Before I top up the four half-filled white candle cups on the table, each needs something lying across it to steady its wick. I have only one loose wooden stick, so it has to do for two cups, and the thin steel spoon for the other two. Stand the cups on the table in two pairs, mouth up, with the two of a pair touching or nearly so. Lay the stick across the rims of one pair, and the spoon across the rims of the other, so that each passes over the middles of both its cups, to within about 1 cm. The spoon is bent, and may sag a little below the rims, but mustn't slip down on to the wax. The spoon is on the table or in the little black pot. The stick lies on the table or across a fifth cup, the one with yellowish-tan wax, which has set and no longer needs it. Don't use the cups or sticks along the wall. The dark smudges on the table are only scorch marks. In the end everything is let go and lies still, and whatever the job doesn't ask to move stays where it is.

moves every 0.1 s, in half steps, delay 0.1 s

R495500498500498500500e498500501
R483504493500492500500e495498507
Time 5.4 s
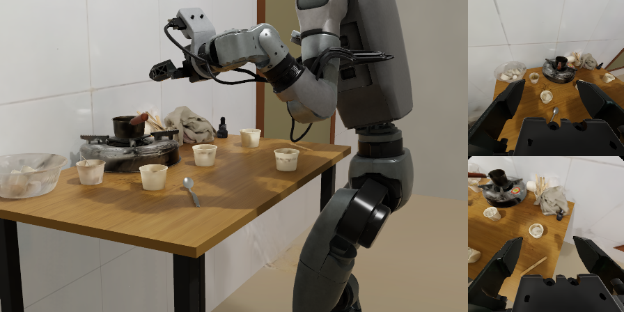C513 R531546646420559510513500599082e587533608 L469527527439527574576496564082e531538506

R464508483497484499500e488498515
R445510473497474499500e481494524
R431514464497466499500e473492530
R424520454498460496500e470488534
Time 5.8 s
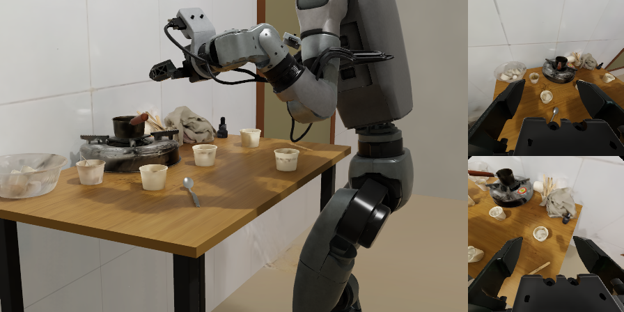C513 R525547643419559501502501600082e585532611 L469527527439527574576496564082e531538506

R420526447498456492500e466484538
R423532441499456489500e462480540
R431538439499456485500e460478539
R445546443501458481500e460474539
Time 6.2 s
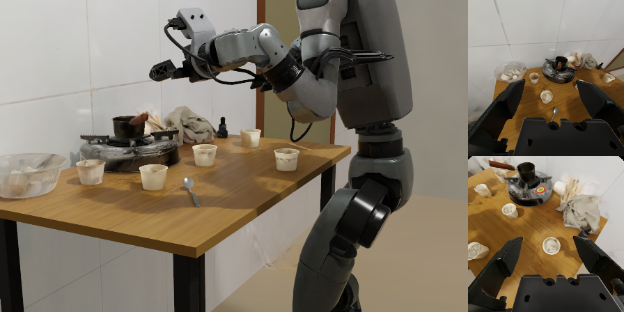C513 R510552633426564478474503597082e578529618 L469527527439527574576496564082e531538506

R457550453505462479500e462470538
R472556465507466476500e464468535
R484554479512472476500e465466532
R496554497514478475500e469464530
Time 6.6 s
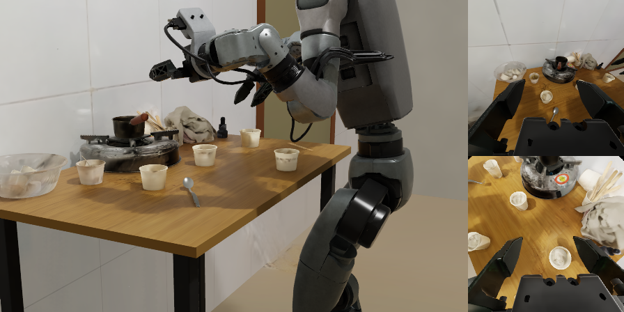C513 R505560627440573468456504590082e572525624 L469527527439527574576496564082e531538506

R505550513516484475500e471462527
R511544528517490477500e474464523
R516536539518496479500e479466520
R516526543518500483500e482470517
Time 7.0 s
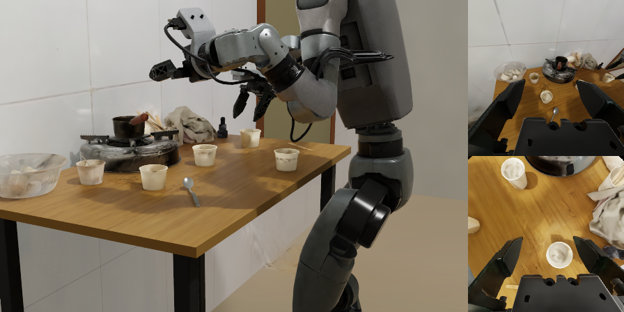C513 R507570630457586472448502585082e567518629 L469527527439527574576496564082e531538506

R514516544516502487500e485474515
R509508538513502491500e488480511
R502500529509502495500e490486507
R496494518e493492504
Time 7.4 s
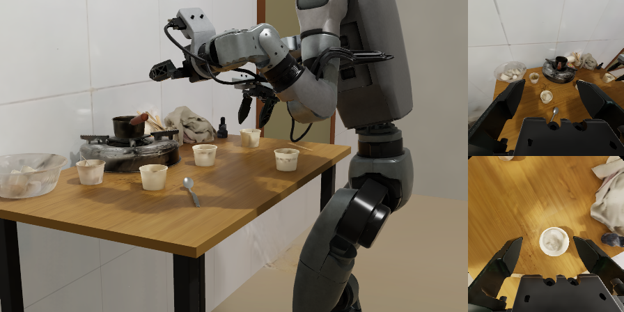C513 R511574635464591478448500585082e565515631 L469527527439527574576496564082e531538506

R490490512
R488488511
R488488511503502505500
R487486509503500505500
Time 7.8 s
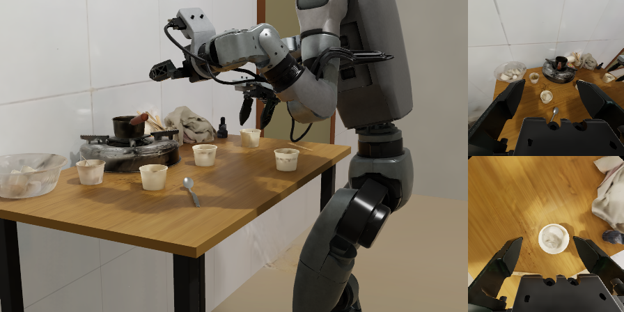C513 R511574636465591479448500585082e565514631 L469527527439527574576496564082e531538506

R490488507
R494492506
R497496504
R496498502
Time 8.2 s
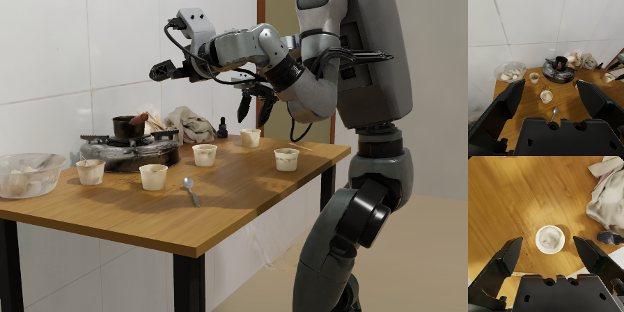C513 R510573637464591480448498585082e565514631 L469527527439527574576496564082e531538506

hold
hold
hold
hold
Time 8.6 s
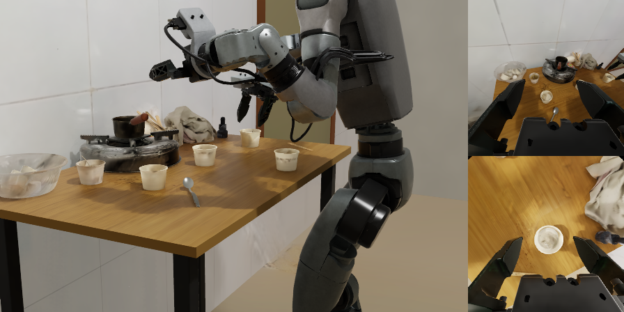C513 R510573637464591480448498585082e564515631 L469527527439527574576496564082e531538506

R497524499
R496546500
R497556504
R504552507
R506534506502500499465
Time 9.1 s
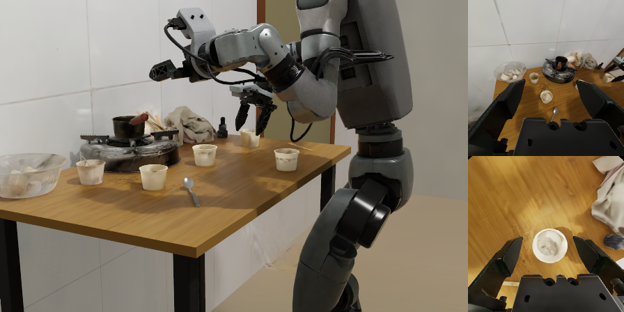C513 R508579637463590479448499586082e562517629 L469527527439527574576496564082e531538506

R505518504502500499465
R504506503502498499477
R502504499501498497492
R504504498501498497492
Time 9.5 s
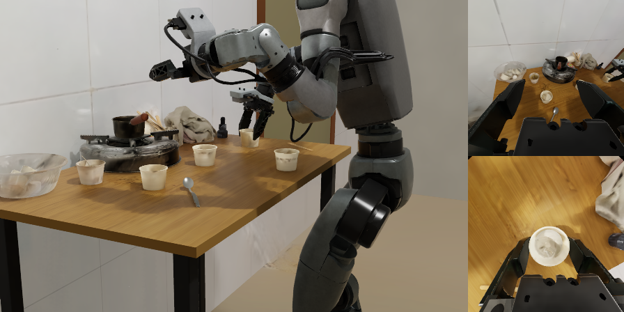C513 R509582638462590479449498586055e561518628 L469527527439527574576496564082e531538506

R504504498501498497492
R504482495
R507460492
R515462465500480500490
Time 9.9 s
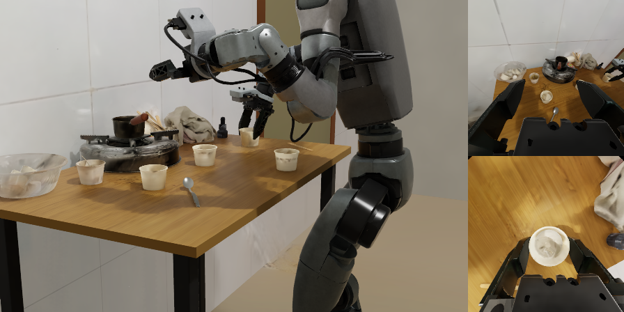C513 R509580638464591481448497585055e562517629 L469527527439527574576496564082e531538506

R521474437496464502490
R527488411496446502490
R533496401498436501490
R538498396500432500490
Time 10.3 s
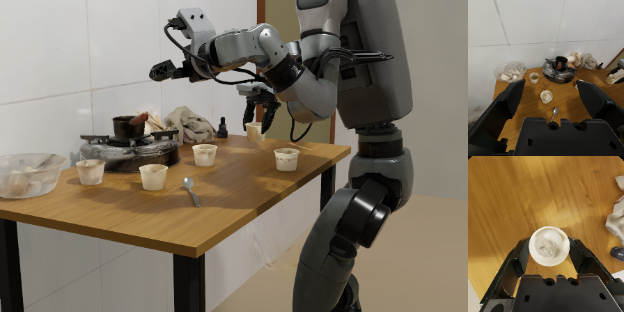C513 R514576626470591471427498568055e567515631 L469527527439527574576496564082e531538506

R541500394500430500490
R544500395500430500490
R544502395500432500490
R543502402500436500490
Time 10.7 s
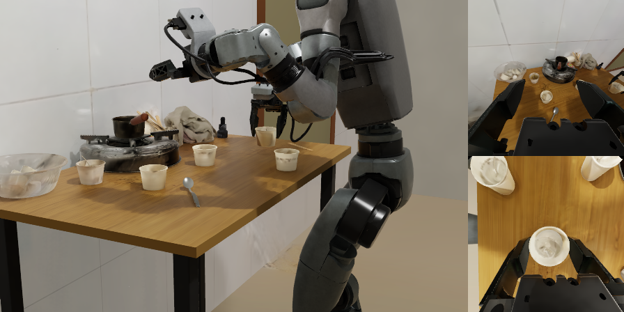C513 R520576610482591462408497538055e569515631 L469527527439527574576496564082e531538506

R540502409499440498490
R532500424497450499490
R528500438497460499490
R517500464500476500490
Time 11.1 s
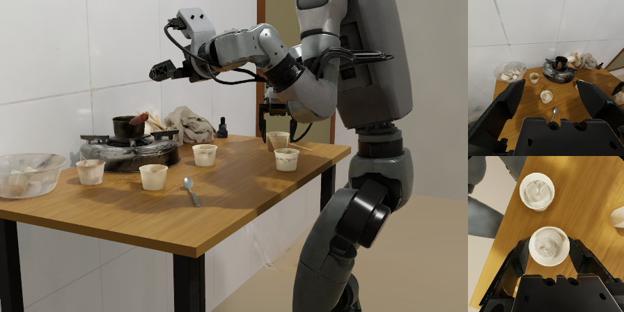C513 R526576596495591458400498506055e567517630 L469527527439527574576496564082e531538506

R509500482500488500490
R503500494
R502500495
R502500495
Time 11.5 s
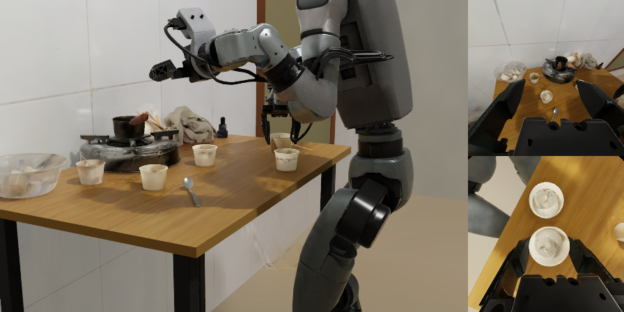C513 R527577594498591458400497498055e566517630 L469527527439527574576496564082e531538506

R502500495
hold
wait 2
R504510486
R507520476
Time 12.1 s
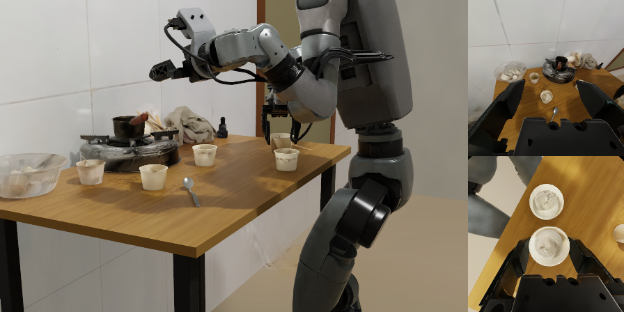C513 R527577593499591458400498498055e566518629 L469527527439527574576496564082e531538506

R507526478
R503524489
R502522499
R502518499
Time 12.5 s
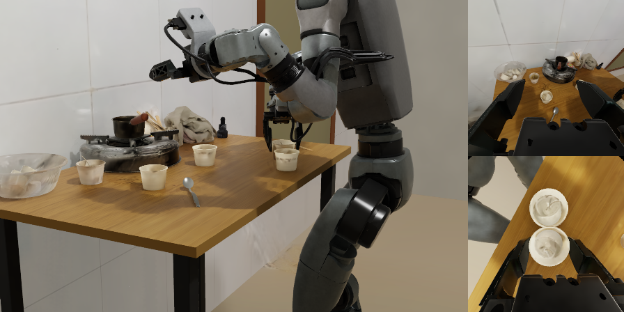C513 R528580590499591458400498498055e566520628 L469527527439527574576496564082e531538506

R503512501500500500515
R502506499500500500515
R503504501500500500512
hold
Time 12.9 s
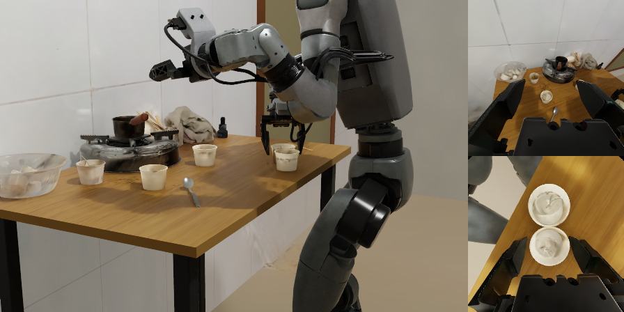C513 R528582589499591458400498498069e565520627 L469527527439527574576496564082e531538506

hold
hold
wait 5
R500474500
R501448502
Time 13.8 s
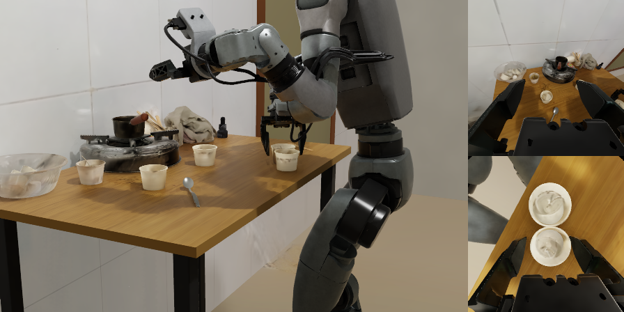C513 R529582590499591458400498498069e566519628 L469527527439527574576496564082e531538506

R513442534504490503500
R527452560506480503500
R547480597512466505500
R556498610512456505500
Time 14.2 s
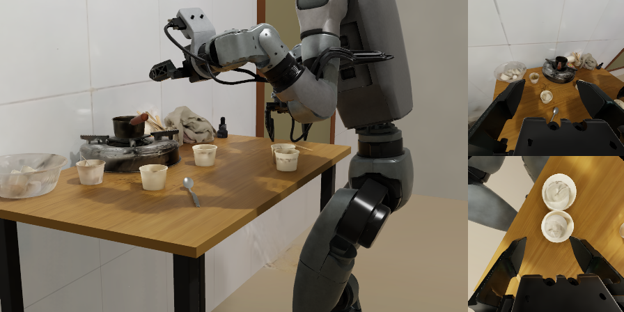C513 R533575599501593463400497491069e570513632 L469527527439527574576496564082e531538506

R560512622514454506460
R558516623514454506460
R552516599513464502467
R544512583510472502486
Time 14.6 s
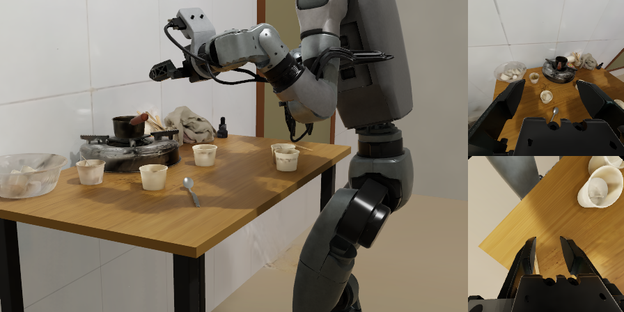C513 R542576620506596473406496465033e575505635 L469527527439527574576496564082e531538506

R524506549505484502495
R511500526504492500500
R502498508
R498498505
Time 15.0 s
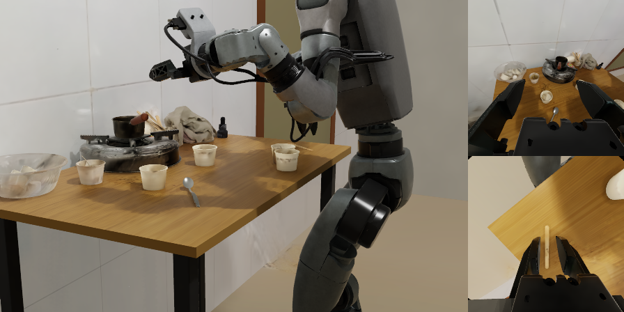C513 R547578627508597476410497456024e576504635 L469527527439527574576496564082e531538506

R497498506
R497498506
R498498505
R500500504
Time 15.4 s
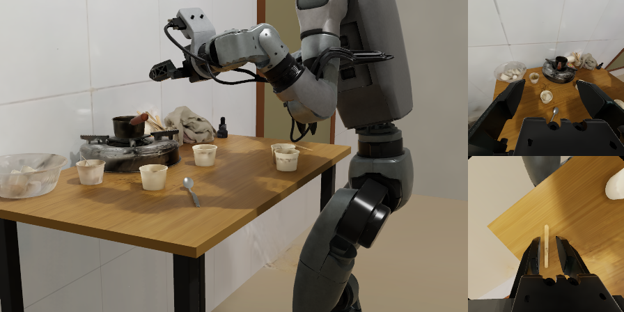C513 R546578627508597476410497456024e576503635 L469527527439527574576496564082e531538506

hold
hold
hold
hold
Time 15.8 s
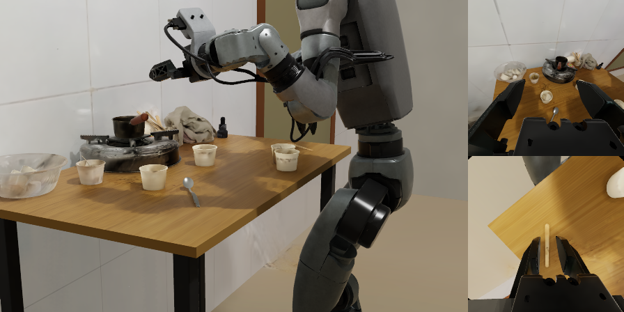C513 R546578628508597477410497456024e575504635 L469527527439527574576496564082e531538506

R499520503
R498542505
R500546504
R505538504
R505528504
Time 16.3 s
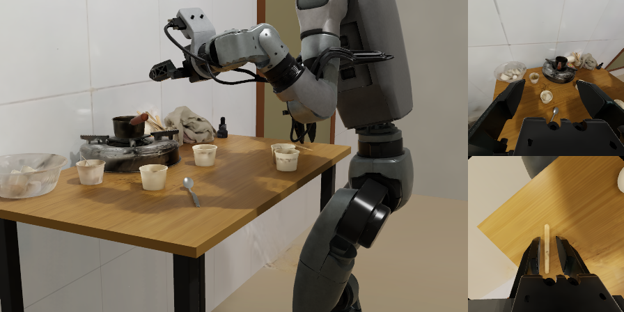C513 R546583628508597477410497456024e573507634 L469527527439527574576496564082e531538506

R504526498
R504518498499498498476
R501510497498498501476
R506506499499498498488
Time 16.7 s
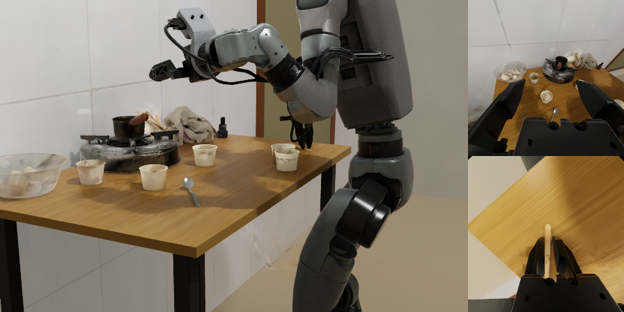C513 R545587628507597476410495456007e572510633 L469527527439527574576496564082e531538506

R508506498501500497493
R509506500501500497493
R508504498501500497493
R507482496
R506458494
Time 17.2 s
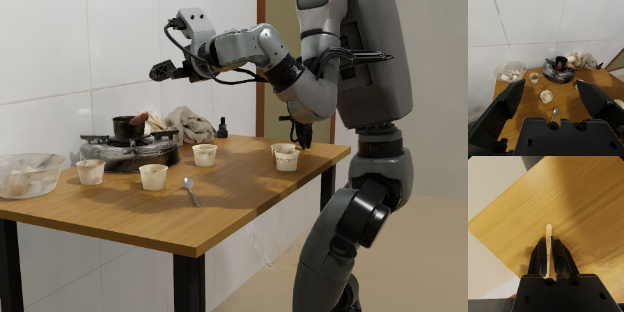C513 R546587629507597477410496456007e572509634 L469527527439527574576496564082e531538506

R488448452497510499493
R463450413496520505493
R448458376496528505493
R441460364497532504493
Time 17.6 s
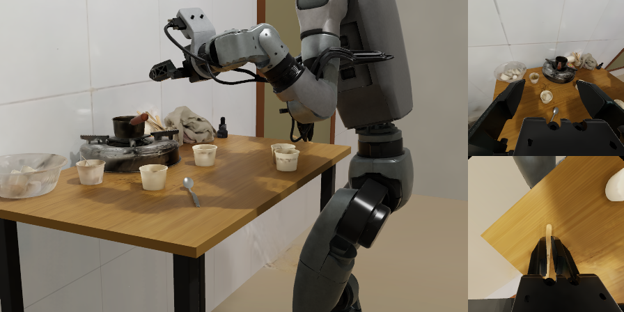C513 R544579618507597478407498463007e574508633 L469527527439527574576496564082e531538506

R439462356497536504493
R443462358496536502493
R450464372499534503493
R454468384501532502493
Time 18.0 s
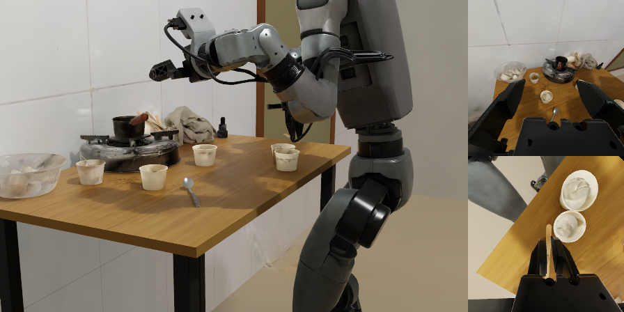C513 R535574595503597474402497480007e569516630 L469527527439527574576496564082e531538506

R465474408503526501493e412534454
R472480426503522501493e415514459
R492492464504514498493
R503498480499506498493
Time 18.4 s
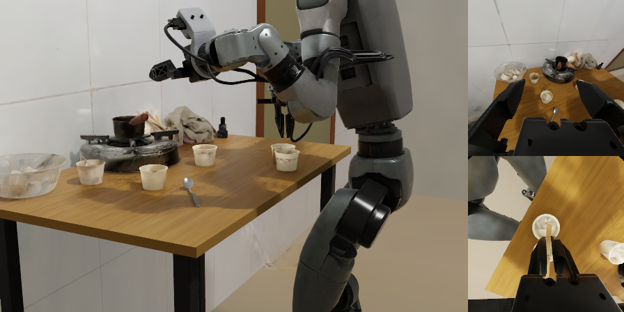C513 R528570580498597476400497494007e556523622 L469527527439527574576496564082e531538506

R504498495
R500494491
R500494491
R498494492
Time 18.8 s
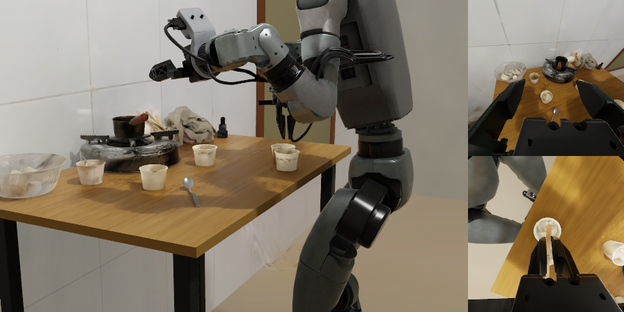C513 R529570579499597477400498497007e554523621 L469527527439527574576496564082e531538506

R499496494
R497496495
R498496496
hold
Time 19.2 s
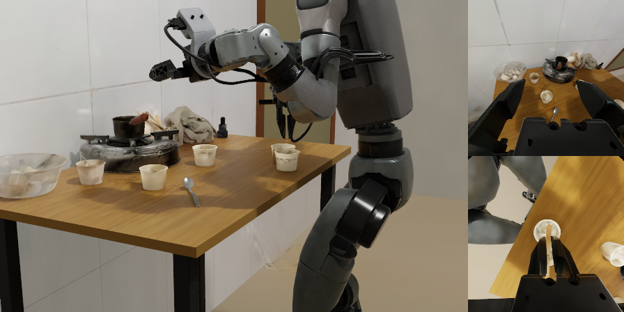C513 R528570578498597476400497496007e554523621 L469527527439527574576496564082e531538506

hold
hold
hold
R502518499
R504536500500496500493
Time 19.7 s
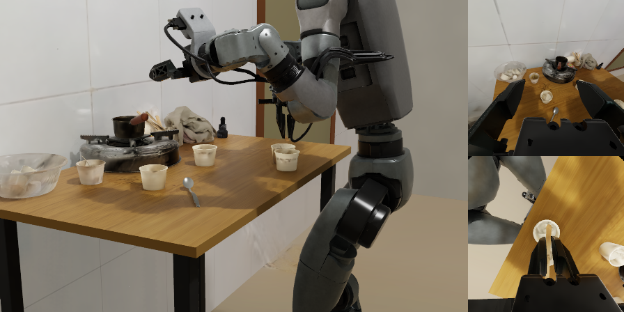C513 R528570578498597475400497496007e554523621 L469527527439527574576496564082e531538506

R504540500
R505534502
R504522500e496496502
R506514499e495494503
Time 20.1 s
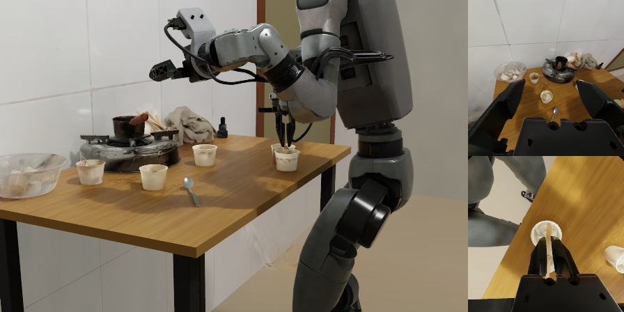C513 R528575578497597475400496494007e555525621 L469527527439527574576496564082e531538506

R507508501500500496514
R508508502501502497510
R505506504501502497507
R504504503
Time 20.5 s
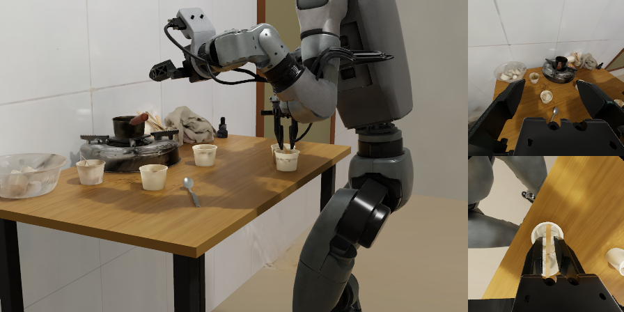C513 R528576578498597475400497494016e555524621 L469527527439527574576496564082e531538506

R504504503
R503502501
hold
hold
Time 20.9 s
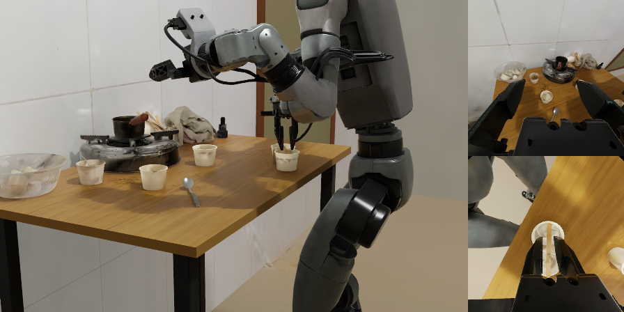C513 R529576578499597475400497495016e555524621 L469527527439527574576496564082e531538506

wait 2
R502478504 L495518507489508497500
R502454508500502500500 L491534516481514494500
R503450528494524506500 L483564527465526489500
R506460545489546508500 L478582535456534485500e476468459
R509472563483562511533 L473598539446540483500e459458456
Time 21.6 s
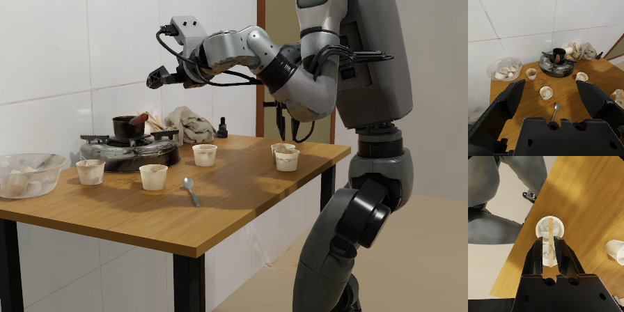C513 R531571583496596474400498508016e561522624 L466535531451543576584502554082e528535503

R501472570482566517533 L474604545445544482500
R498470578483570518521 L473608548446544479500
R492468579483570520505 L472612542441544479500
R491466582486570521500 L476610535442542481500
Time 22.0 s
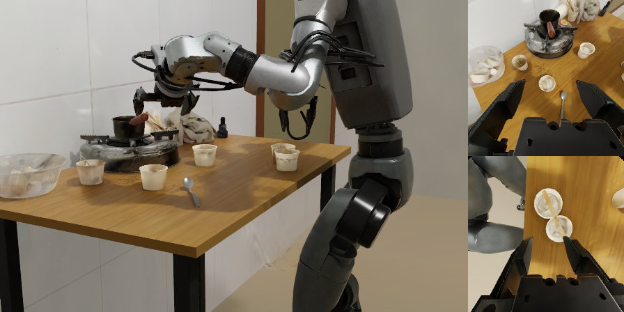C513 R535568595480593469413497549049e581520625 L461553541477570567596505527082e517529501

R491466586486570521500 L479608529442540481500
R493468585488566520500 L485590519451532485500
R494470587489564517500 L490574510459526486500
R496476574491552514500 L495544498476514493500
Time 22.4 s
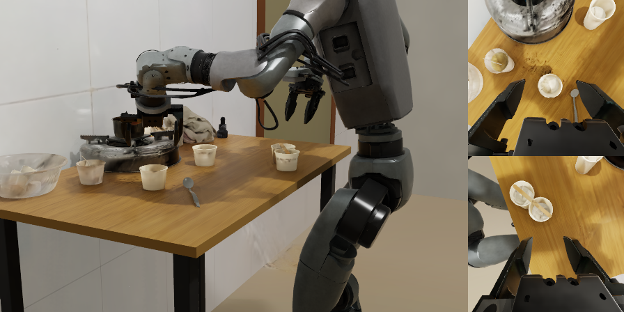C513 R536565606462588472437498577049e594519621 L458567547495586550600502507082e506525507

R499480562494544510500 L498522496486506496500
R499488537498524505500 L497504495e494490497
R500492518499512503500 L494496501e493490495
R502498508 L493492504
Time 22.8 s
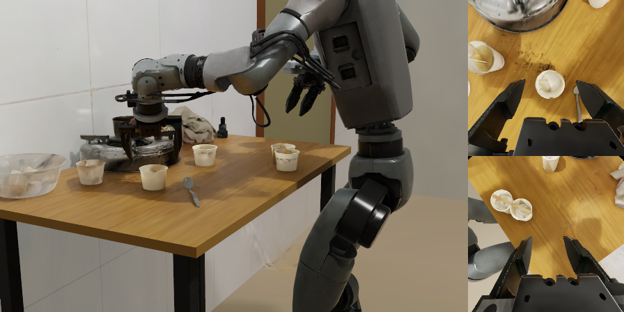C513 R536563614452585478455498589049e599520617 L459572546500591542600499502082e503524510

R503500505 L494492506
L492492502
L494492501
L496494500
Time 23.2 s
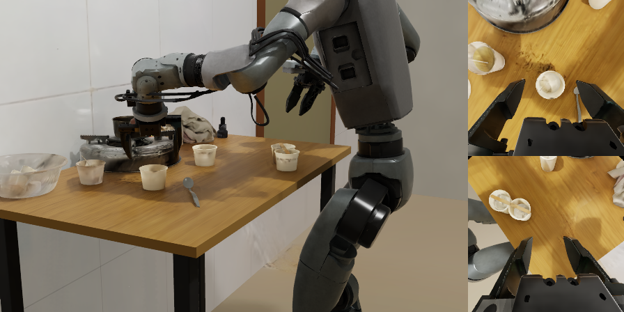C513 R536562615452585479457498590049e599520617 L458572546500591542600499502082e502524510

hold
hold
hold
hold
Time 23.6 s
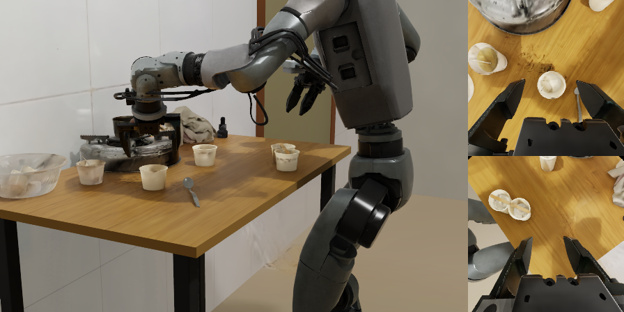C513 R536562615452585479457498590049e599520617 L458571546499591542600499503082e502524510

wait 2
L504524498
L504548495
L505558497
L505556497
L504536498500502500465
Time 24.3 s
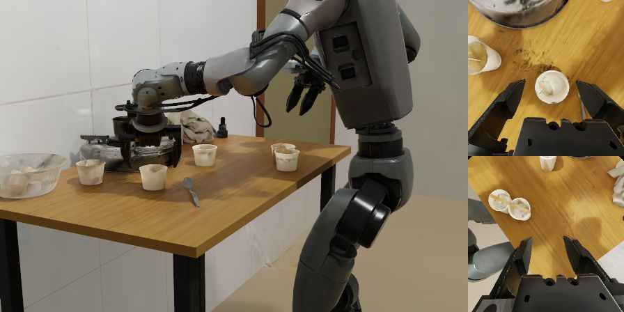C513 R536562615452585479457498590049e599520617 L459579546499590543600499504082e503525511

L502518499500502500465
L503506501498502501478
L504504503500502500495
L504504503500502500494
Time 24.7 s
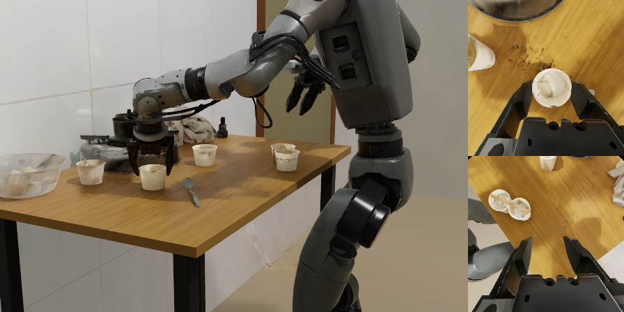C513 R536562615452585479457498590049e599520617 L458581545499590543600500503053e503526512

L504504503499502498494
L505482504499502498505
L507460505
L530460540
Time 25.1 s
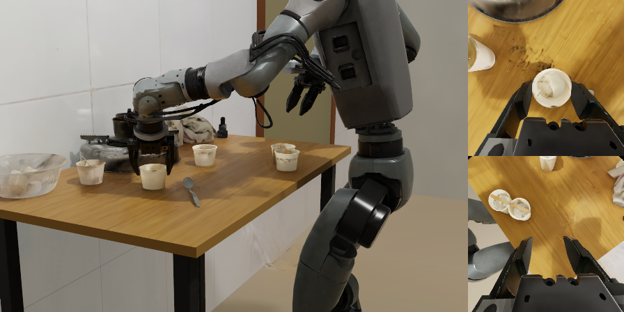C513 R536562615452585479457498590049e599520617 L459579546500590543600499502053e504527512

L552472572
L575486603
L581492611
L579496607
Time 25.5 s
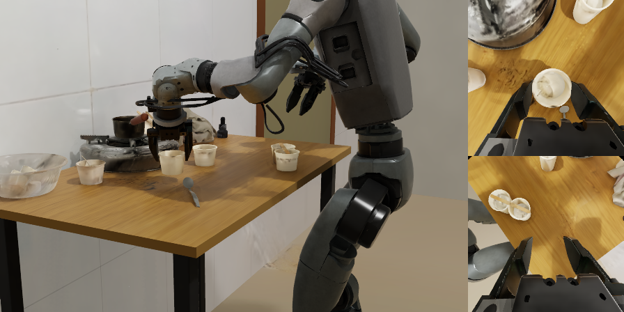C513 R536562615452585479457498590049e599520617 L471575561501590544600498502053e507530514

L575500598
L559500577
L548500561
L525498530
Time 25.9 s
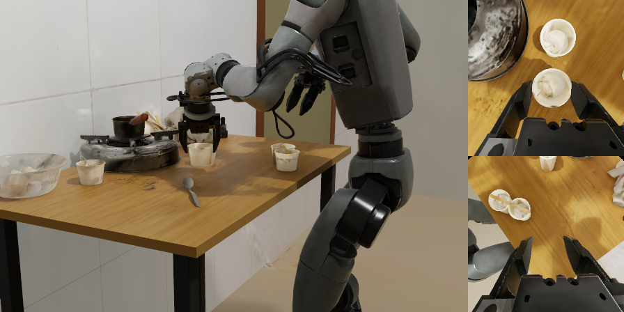C513 R536562615452585479457498590049e599520617 L482576576501590544600498502053e509534522

L512498514
L500498504
L499498503
L500496504
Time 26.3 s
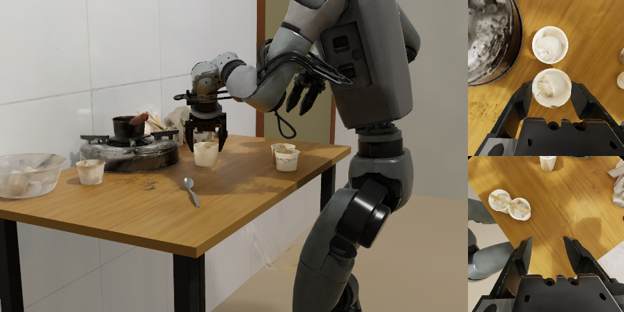C513 R536562615452585479457498590049e599520617 L484576577500590543600499503053e509535524

L500496504
L500496504
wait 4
L497512506
L495524512
